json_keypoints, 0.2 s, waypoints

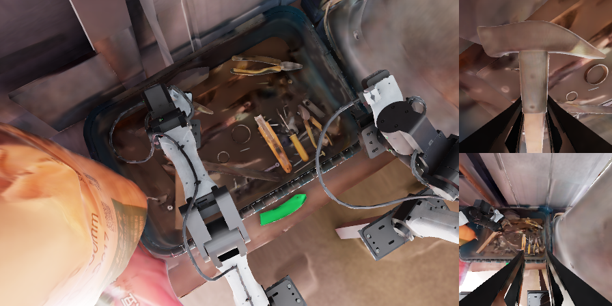R 248 -150 1171, 70 0 -71, 0 -100 0, 35. L 445 136 786, 6 -10 -99, -52 -85 5, 32. Camera 164 174 2222, 13 -8 -99, -52 -85 0
{"right": {"points": [164.1, -150.1, 1256.4, 248.0, -122.9, 1170.7, 247.9, -177.5, 1170.6]}, "left": {"points": [437.0, 147.9, 905.0, 431.0, 113.9, 787.2, 458.3, 158.5, 784.6]}}

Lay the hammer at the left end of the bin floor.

{"right": {"points": [164.1, -150.1, 1256.5, 248.1, -122.7, 1170.8, 248.0, -177.6, 1170.7]}, "left": {"points": [439.2, 233.3, 897.8, 456.3, 220.8, 779.3, 458.1, 240.7, 779.1]}}
